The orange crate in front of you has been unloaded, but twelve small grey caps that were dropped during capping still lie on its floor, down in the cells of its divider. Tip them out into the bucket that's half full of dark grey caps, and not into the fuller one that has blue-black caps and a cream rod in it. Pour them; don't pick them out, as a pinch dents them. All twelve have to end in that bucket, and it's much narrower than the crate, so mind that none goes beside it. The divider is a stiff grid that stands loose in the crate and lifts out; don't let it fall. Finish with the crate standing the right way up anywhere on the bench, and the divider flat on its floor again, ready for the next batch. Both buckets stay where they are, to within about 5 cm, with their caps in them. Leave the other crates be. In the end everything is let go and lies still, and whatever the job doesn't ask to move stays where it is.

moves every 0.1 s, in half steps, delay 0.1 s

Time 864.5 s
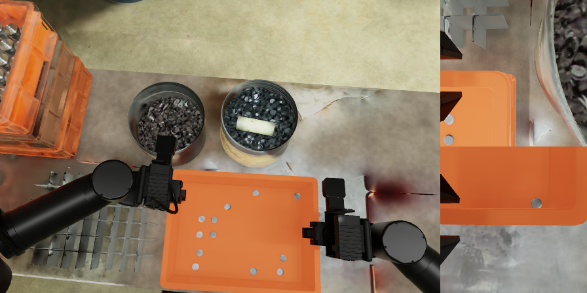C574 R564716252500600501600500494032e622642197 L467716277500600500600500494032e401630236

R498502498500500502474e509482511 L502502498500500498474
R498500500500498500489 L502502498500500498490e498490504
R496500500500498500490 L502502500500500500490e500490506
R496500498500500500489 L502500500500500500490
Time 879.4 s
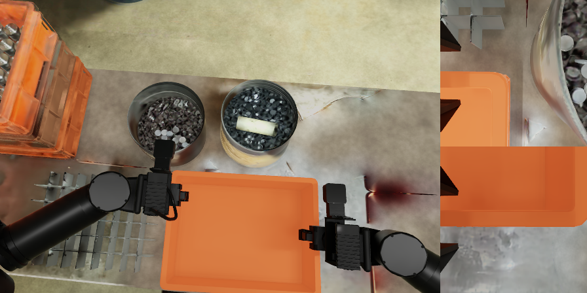C574 R564715251500600507600501494056e627633198 L467715277501600507600500495057e399635231

R509432507504500500500 L494438502e482464507
R517416509506500500500 L484422503
R549430509512498497500 L462442501500502502500
R575452507518498497500 L444466496
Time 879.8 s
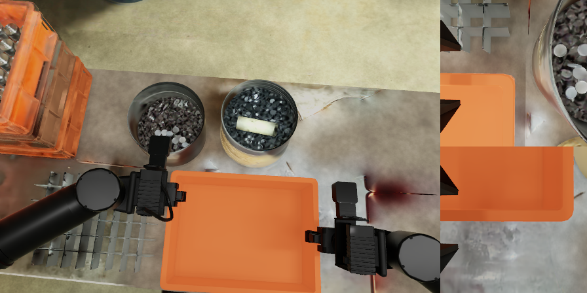C574 R566703251499600509600501495057e630625196 L465704276501600507600500494057e395630230

R606472501520498497500 L409494488498498500500
R620480496520496497500 L389506481496500500500
R602486495516498493500 L368514481
R572490493510500495500 L366516479496498502500
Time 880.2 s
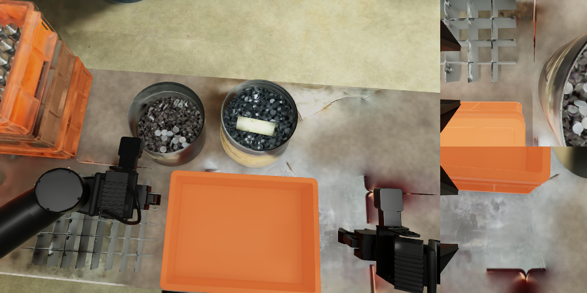C574 R585697252499597523600502498057e636603187 L447702273501600505600499493057e386623222

R532498492 L362516477494496502500
R514500495 L362516477494496502500
L376522480
L391530481496498502500
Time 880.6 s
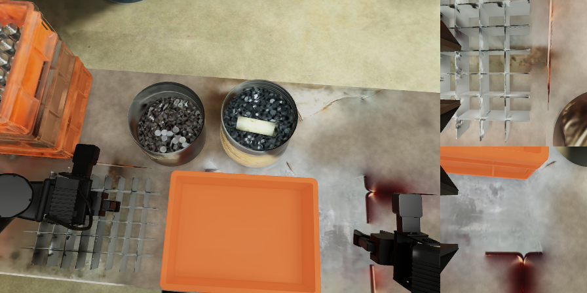C574 R592696251500597526600501498057e636595184 L421705269501600502600499493057e379617212

L431536485
L461540493
L488526495
L498512494
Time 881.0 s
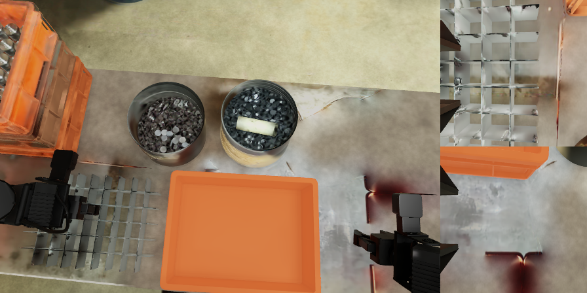C574 R592696251500597526600501498057e636595184 L409712267500600501600500494057e377616209

L502504498
L500504498
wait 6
L500520500
L500540498
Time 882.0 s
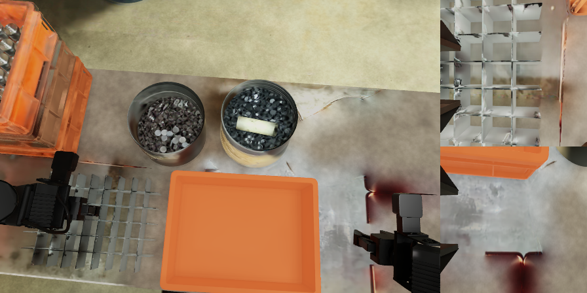C574 R592696251500597526600501498057e636595184 L408713267500600501600500494057e378617209

L502564494
L502578496
L502566494
L502548494
